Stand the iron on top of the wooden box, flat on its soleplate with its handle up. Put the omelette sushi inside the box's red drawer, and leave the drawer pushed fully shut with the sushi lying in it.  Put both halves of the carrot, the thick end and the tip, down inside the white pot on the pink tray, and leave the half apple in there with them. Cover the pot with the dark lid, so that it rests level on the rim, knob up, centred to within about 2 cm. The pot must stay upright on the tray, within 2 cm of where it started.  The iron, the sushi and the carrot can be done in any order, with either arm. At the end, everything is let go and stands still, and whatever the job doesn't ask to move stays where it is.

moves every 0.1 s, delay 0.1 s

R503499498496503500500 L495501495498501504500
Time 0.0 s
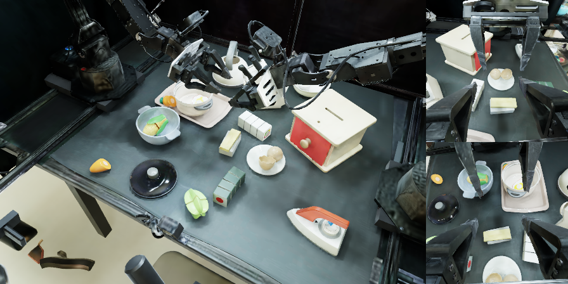C548 R514614387428558539553510584063 L510611394584530454456489411063

R505498495493506501500 L489503489495502507500
R510497491488510502500 L481505481492503512500
R513494488486512502500 L475506475490504516500
R514495486485513501500 L472507473490503518500
R515496486484514501500 L472506473492503519500
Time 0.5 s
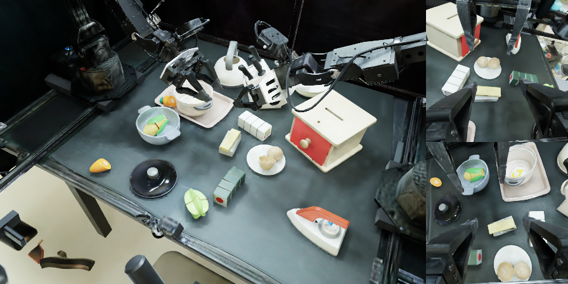C548 R519615384434565538566526570063 L501617388575542449458470414063

R516497486484514500500 L472505472492502519500
R516497486485515500500 L473503472493501519500
R516498486485517500500 L472503473494500519500
R516498487486517500500 L472503474495499520500
R516499488488516500494 L471503475496498520500
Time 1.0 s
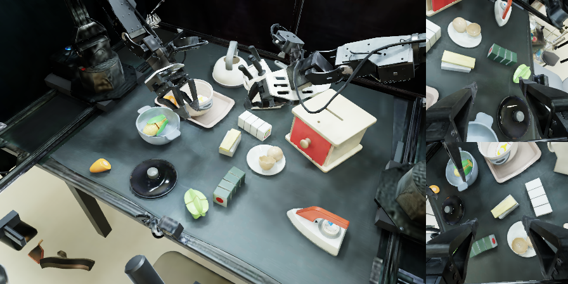C548 R526616379444575536581541542063 L488623378558560445472451417063

R516499489488517499494 L471504476497497520500
R516499489489517499492 L470505477499496520500
R516500489489518498495 L470506478501496519500
R516500489490518498494 L470506480503495518500
R515500490491519498500 L470507480505494519500
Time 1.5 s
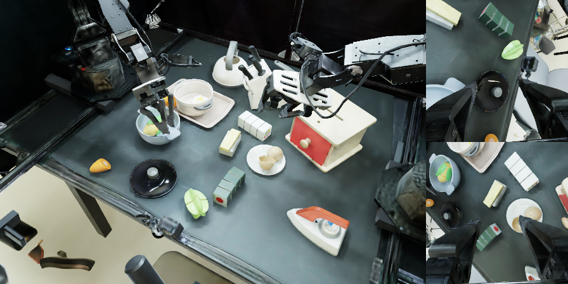C548 R534618374457583535590543507052 L474628370540576449497445416063

R515500491492520498500 L470506482506493518495
R515501492493520497500 L470506483507492517500
R515503493495519496500 L469504483508491516500
R515504493495520496500 L467503484509490515500
R514508494496520494500 L465502485511489513500
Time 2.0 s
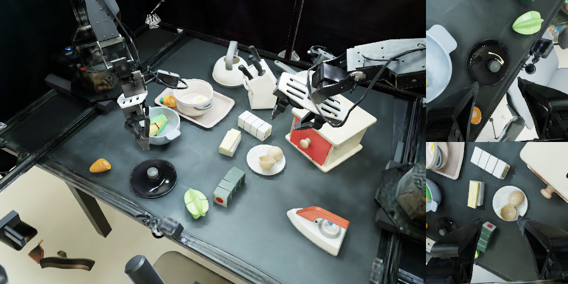C548 R542621370474590536588537471050 L459633364523590464525459412059

R514512495497519492500 L463502485512489512500
R512515497499518491500 L462502487513490509500
R510514499500517491500 L461502490514491507500
R506510500500512493500 L470500492510494504500
R505509502501512493500 L471501496509496502500
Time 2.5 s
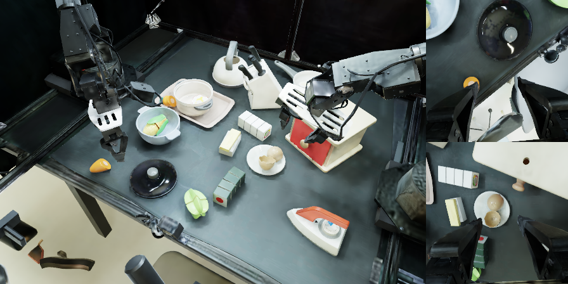C548 R549628368496593536580525446050 L442636361514598486544482412059

R505510503502513493500 L474502499509495501500
R504508503503512494500 L476501499508497500500
R504506502503511494500 L479501500507498500500
R504506502503510494500 L484501502506498500500
R504505502503508495500 L487500502505498499500
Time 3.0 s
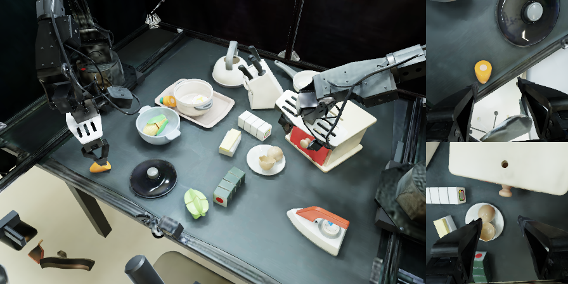C548 R552633368512592537570519431050 L433639362513599500549494413059

R503503503503507496500 L489499501504499499500
R500500503503504498500 L493498499
R500499502503503498500 L495498499502499500500
R501500502503504498500 L496499500502499499500
R502500502503505497500 L495499501502499499500
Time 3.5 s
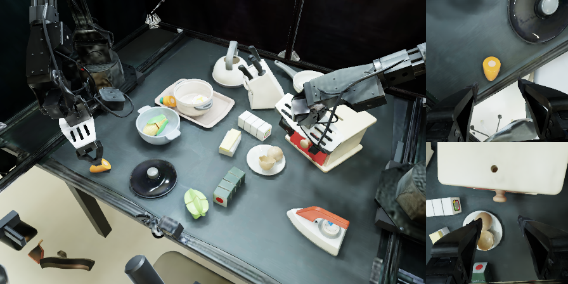C548 R554635369519591538565517426050 L430640364513599506551498414059

R502500503503505497500 L493499502503499499500
R501500502503505497500 L495499502
R499499502502503499500 L497498500
R498498502 L498497499
R498497502 L499496499
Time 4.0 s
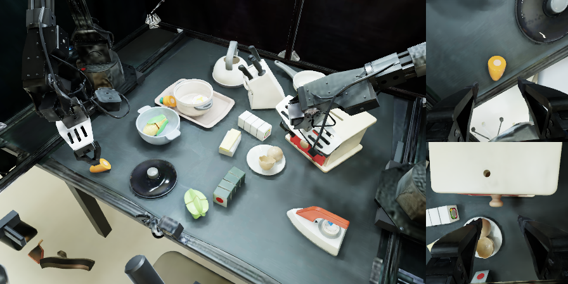C548 R555636369524589538561516422050 L428641365514599509552501414059

R498497502 L499496498
R497496502 L499496499
R497497502 L499496498
R498497501 L500496498
R499498501 L500497498
L500497498
L500498498
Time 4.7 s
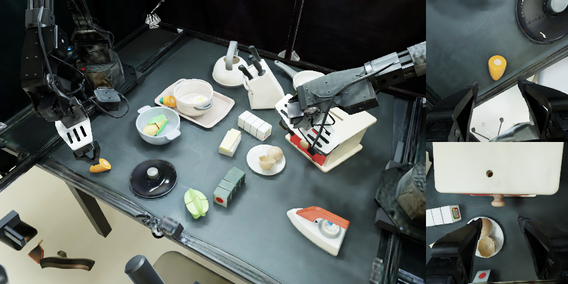C548 R555635370524589539560517422050 L428641365514599509552501415059

L500498499
hold
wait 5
R504508506 L501511502500497500500
R508517512500501500500 L503521503500494500500
R513523515 L504531506502495500500
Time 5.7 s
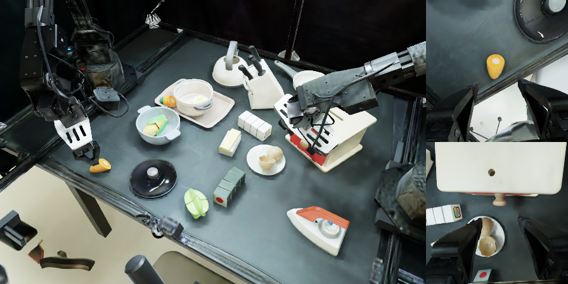C548 R554637371522589539561518423050 L428642363514599507554498416059

R517525516500502498500 L505537509503497501500
R516522513 L505534510503498501500
R516520511 L506530510503499500500
R512514507500501498460 L505521510503499500460
R510508504500501498460 L504514509503499500460
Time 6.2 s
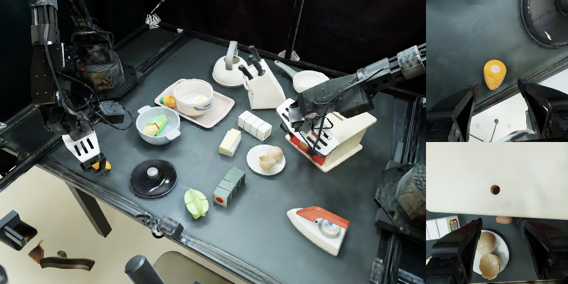C548 R558644376523589540560519422036 L429652364514599507555498417045

R508505501499501499474 L503510509503498501469
R507503502499501499488 L503509509503498501485
R507504501499501499488 L503509509503498501487
R507503501500501499487 L503509509503498501487
R507503502 L503507508503498500487
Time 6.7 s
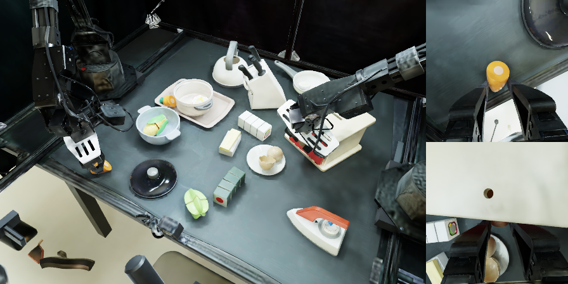C548 R558645376523589539560519422023 L429652364514599507555498417027

R501499497 L502496508503499500490
R495495492 L500485507
R483496484 L506480514502501502490
R471497477 L513476516499502503490
R472498478 L514482515498501503490
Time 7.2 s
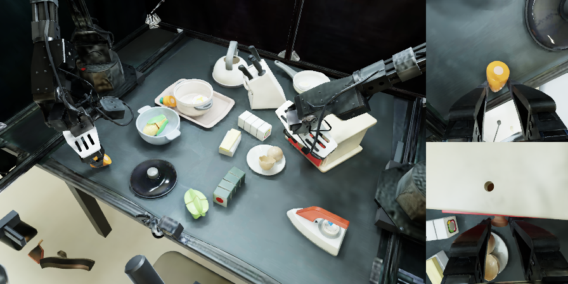C548 R554644373525589539559518422023 L430647367512599509554501416027

R477498482 L518484521499501504490
R482498486 L520483526499503505490
R483498487 L523480531498503505490
R487498490 L517485524499501504490
R492498493499499500523 L516486524499502504490
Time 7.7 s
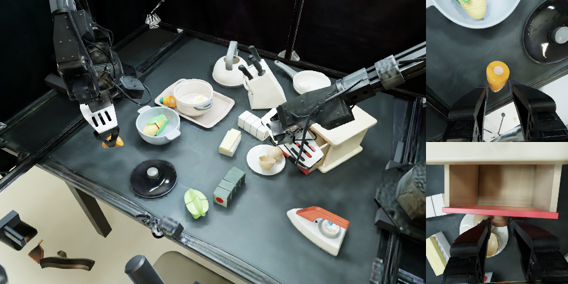C548 R547644368525588539560518422023 L439638376507600505551501414027

R495498495499500500523 L517485526499503505490
R496497496500499500517 L522481530498503506490
R496498496 L517487523499501504490
R496499496 L517491524499501505490
R497499498 L519492527499503505490
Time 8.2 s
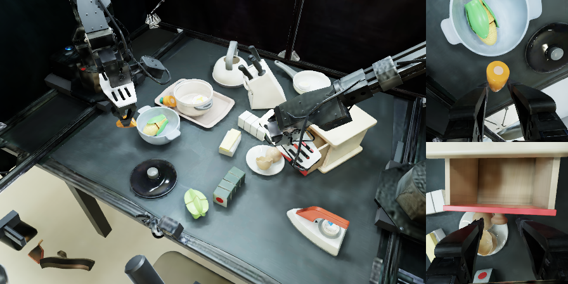C548 R546644367525589539560518422045 L446632386501600502546501411027

R498499499 L525490532499503506490
L518493524499502505490
R498493498 L518496524499502505490
R498486497 L521497525498504505490
R498481496 L528497530498503506490
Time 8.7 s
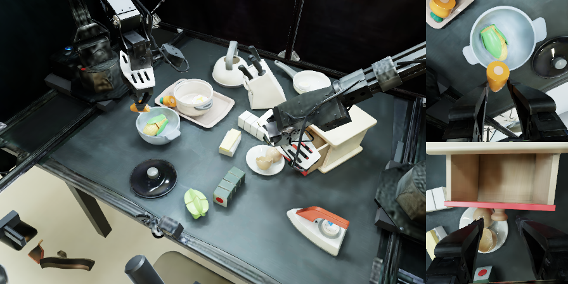C548 R546643366526588539560517422045 L455628397493600500540503408027

R497483497 L521498522498501504490
R491483499500498501500 L521500521498501504490
R485482501499495499500 L524501522497504505490
R484483502499494499500 L525502523497503506490
R477484505500491497507 L523502521498502505490
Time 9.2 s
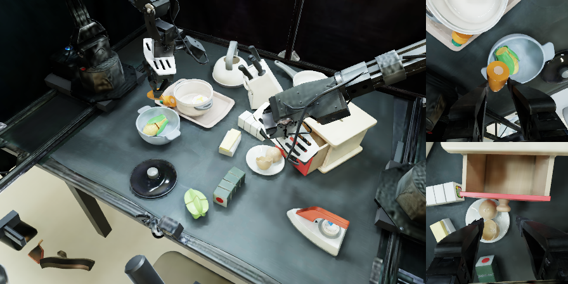C548 R542635366525588540564516425045 L465628409486599498535503406027

R469485507500489495507 L520503518498502505490
R463484509500487494500 L520503518498503504490
R461488510501487494511 L519503517497502504490
R460493512501487493511 L517503515498502503490
R459496513502487494506 L516502514498502503490
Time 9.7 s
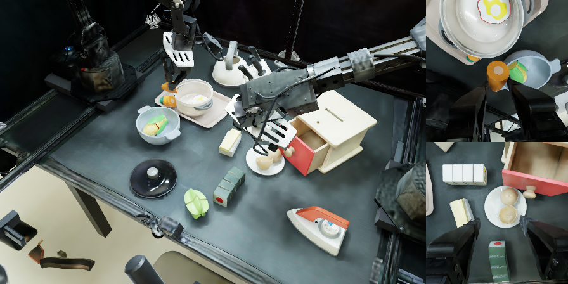C548 R527631369525586544578508439062 L472629417480598496531502405027

R464505513502487494500 L515503512498502503490
R470511512502489495500 L513503510498501503490
R476513511502491496500 L511502508
R481510509501493497500 L509501506
R487506507501495499500 L507501504499501501490
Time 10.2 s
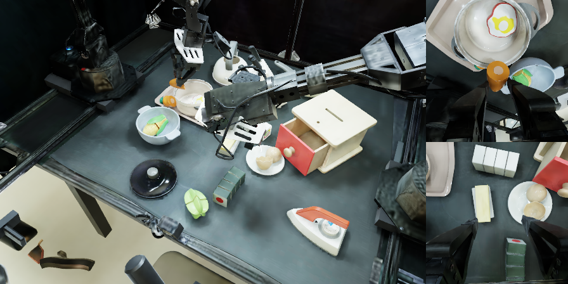C548 R514636373525584549588501452062 L476630421477597495529502404027

R490505506501495499500 L507501503
R491505506502496499500 L507502504
R492504506501496500500 L507502504499500501490
R493503505501497500500 L507502503
R493502505501497500500 L506501503499500501490
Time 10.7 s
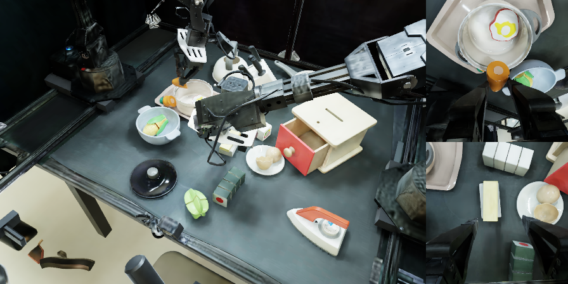C548 R511640375525583550590499457062 L478630423476597495528502404027

R494503505501497500500 L506501503
R494503505501497500500 L505501503498501501490
R495501505 L505502502
R496498504 L504501501
R497496504 L504501500
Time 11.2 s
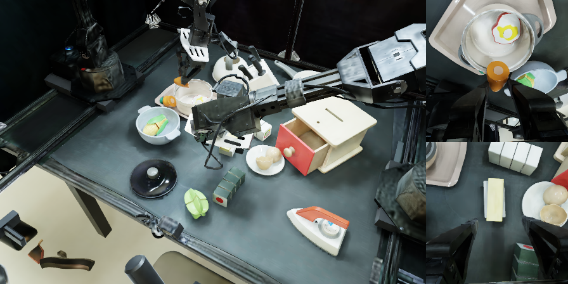C548 R510642375525582551591498460062 L479631424475597494526501404027

R498495504 L503500500
R498495503 L503500500
R498495503 L502501500
R499496503
R499496503
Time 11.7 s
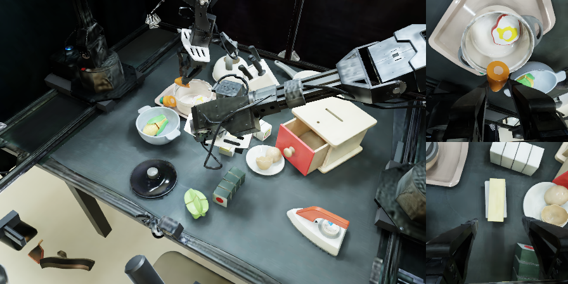C548 R510642376524582552592498460062 L479631424474596493526501404027

R499497502
R500497501
R500497501
R500497501
R500497501
R500497501
R499497501
R500499500
hold
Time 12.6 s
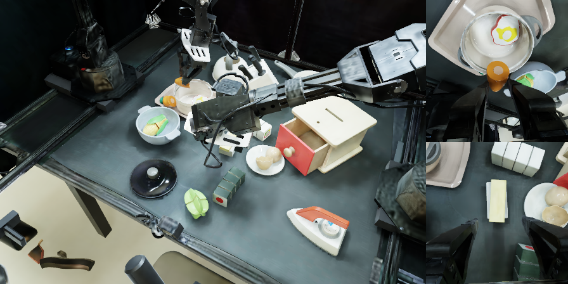C548 R509641376524582552592499460062 L479631424474596493526500404027

hold
R500508502 L501509500
R499516505 L502519501
R501524507 L501528502
R504533508 L498534503
R507536507500500497500 L496532502
R508534505500500496500 L495529501
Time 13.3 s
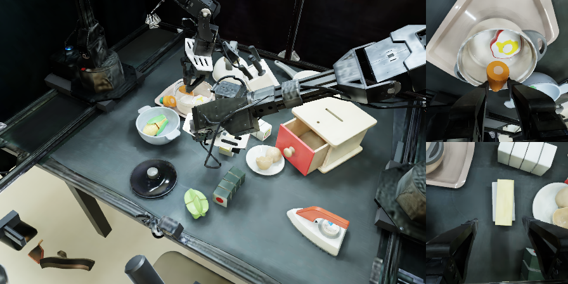C548 R508647379521583553592502461062 L482641424476597493526500404027

R509530504500500496500 L494524501
R509529504500501497500 L493520501
R509522502500501497462 L493513501501500502514
R509517501499501497462 L493508501501500502510
R508514499499500496475 L493505501501500502507
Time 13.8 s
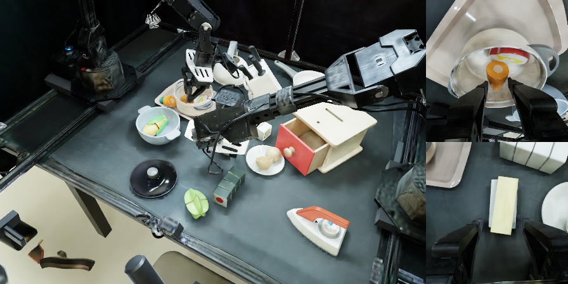C548 R508652380520582553592502461040 L482647424476597493527500404037

R508513500499501496485 L493504501
R508513499499501496485 L494504500
R508514499499501496485 L494504501
R507501498499500497490 L495491500
R506488497499500497490 L496477500
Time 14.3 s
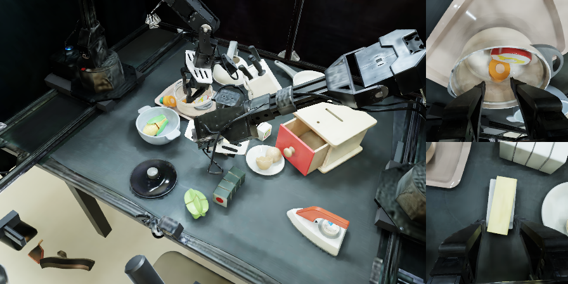C548 R508652380521582553592502461039 L480647424474596494526501404037

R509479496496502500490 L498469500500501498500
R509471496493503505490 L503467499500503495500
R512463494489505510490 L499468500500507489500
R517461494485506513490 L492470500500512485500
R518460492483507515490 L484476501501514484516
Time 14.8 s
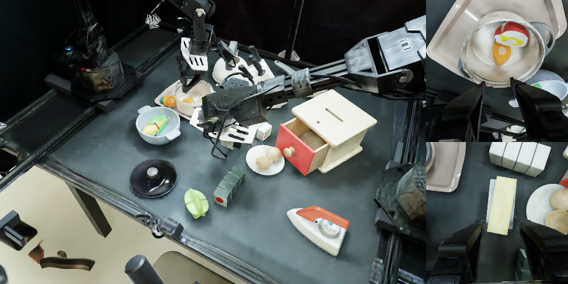C548 R512641378516589542590504457039 L478636426481598496521499402037

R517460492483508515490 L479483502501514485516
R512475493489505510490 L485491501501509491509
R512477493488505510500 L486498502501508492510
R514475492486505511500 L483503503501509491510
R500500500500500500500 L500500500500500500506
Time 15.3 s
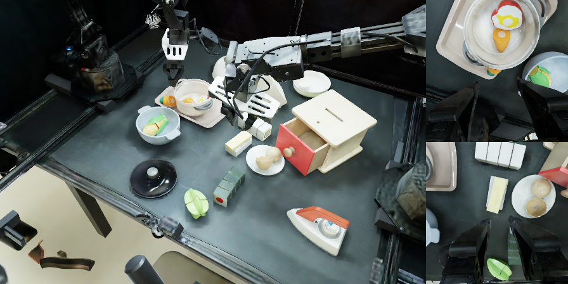C548 R518626376501598522584511447025 L471632427497600499506499400061

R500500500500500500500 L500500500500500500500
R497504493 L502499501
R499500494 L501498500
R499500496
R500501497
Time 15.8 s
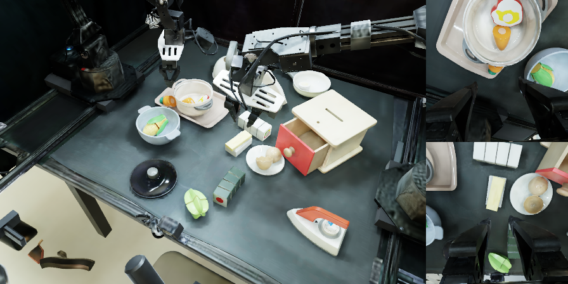C548 R518626376501598522584511447025 L470632427497600499506499400062

R500501497
R496491494502500497525 L496494501500503497500
R492480491505502494524 L491488502500505495500
R477482489509504490514 L486493502501507494500
R465493486510505488500 L482500501501508494500
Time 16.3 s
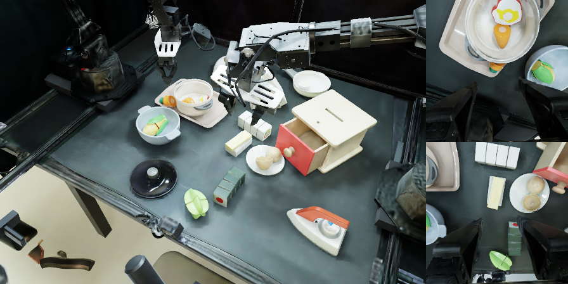C548 R516620375507596527583509445048 L468629428502600499503499400062

R472502489507503490500 L487504500501506496500
R482517495508504490500 L493507500500505496495
R486531503510506489500 L495512500501504496495
R489532503509505489500 L497512500501504497500
R498533502509505488500 L498512499500504497500
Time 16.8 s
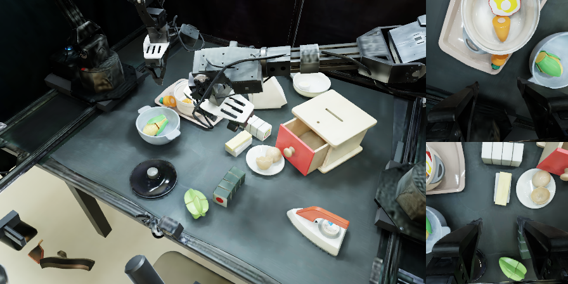C548 R507627374525589537580503440049 L464633428508600499495500400057

R506534505510506487500 L500512499500504497500
R508530505509505489500 L500510498500504497500
R508527505508504491500 L501511498501504497500
R508525504507504492500 L502512498501504497500
R508531506505503494500 L501513499500504497500
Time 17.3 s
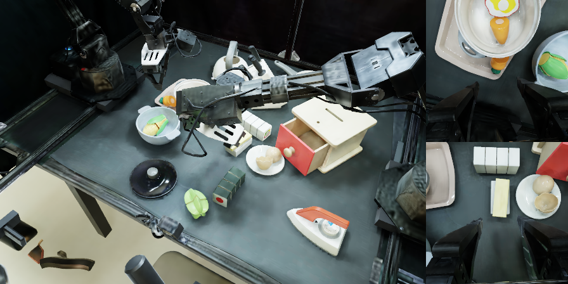C548 R511639377541580545575499434049 L465637428514599499491500400057

R507535506503502497500 L501513499500503497500
R508535507 L501509499
R510534508 L500505499
R509529509 L499503499
R509526508 L498504500
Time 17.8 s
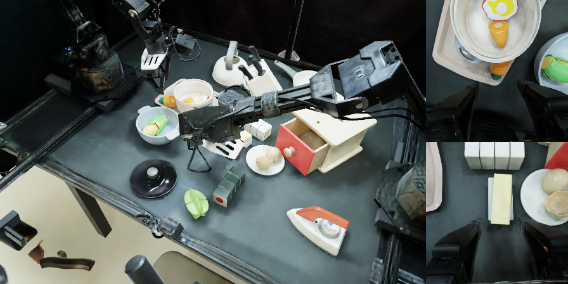C548 R513651379542578546574500433049 L465639428517599498489500401057

R508517505500501498475 L499503499
R506510502500501498475 L499503499
R504506502501501498485
R504506501501501498486
R504506501501501498486
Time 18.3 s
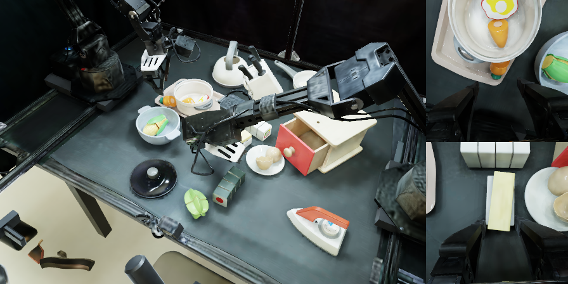C548 R513654380542578546574499433039 L465640428516599498488500401057

R504505501
R504493501
R504481501
R503471501496501504490
R500462501492501510490
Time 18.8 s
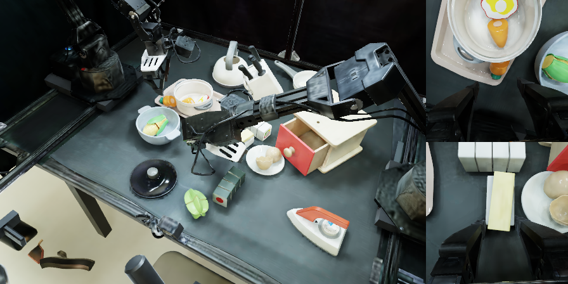C548 R515652380544577545574497432039 L465640428516599498488500401057

R500456501489502516490
R503455500487503519490
R506455499485503520490
R508456498485503520490
R510457496485504520490
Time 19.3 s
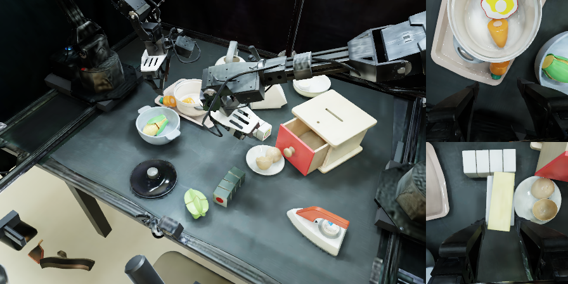C548 R517635380524593527571502430039 L465640428516599498488500401057

R512458495485504520490
R514460493485503519490
R517460492485503519490
R520462490484503519490
R521464489484504519490
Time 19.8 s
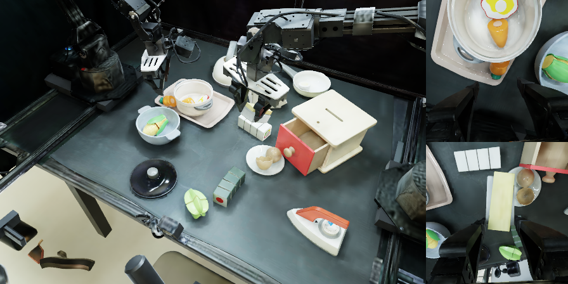C548 R524619377498600503566503425039 L465640428516599498488500401057

R525469489484504519490
R528472488484504519490
R532479488484504519490
R532485488485504517490
R521490491489503513490
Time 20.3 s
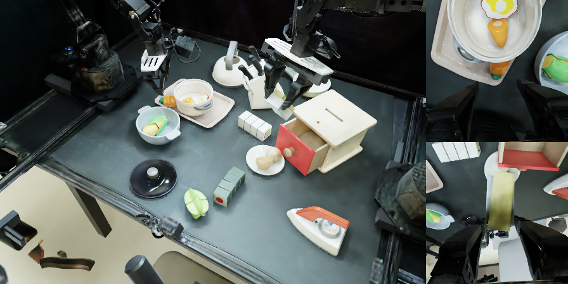C548 R538608373472594481561503421038 L465640428516599498488500401057

R517496492490503510490
R516499491491501509490
R516499493491502509490
R514500495493502508490
R508500496495501505490
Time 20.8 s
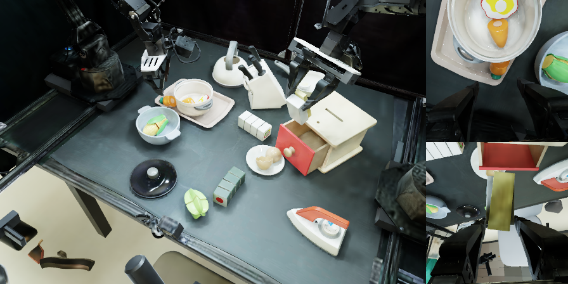C548 R546607371459587472559501419038 L465640428516599498488500401057

R505501497495501504490
R504502497495500504490
R506502497496501505490
R506502497496501505490
R505502498496501505490
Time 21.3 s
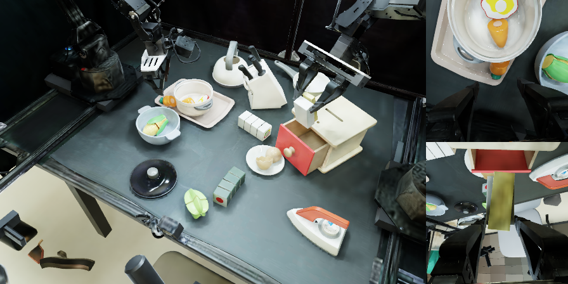C548 R549608370455583468558500419038 L465640428516599498488500401057

R504502498496501504490
R501501498497500503490
R499500498
R498500498
R498500499
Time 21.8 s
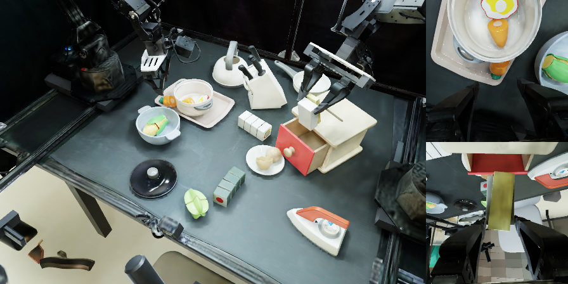C548 R551608370452581466558500418038 L465640428516599498488500401057

R498500499
hold
hold
hold
hold
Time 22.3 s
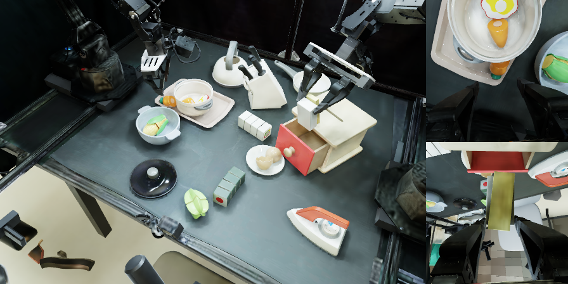C548 R550608370451580465558500418038 L465640428516599498488500401057

hold
R498511500500501499490
R497520499500502499490
R499527500
R500530501500501500490
R503531501
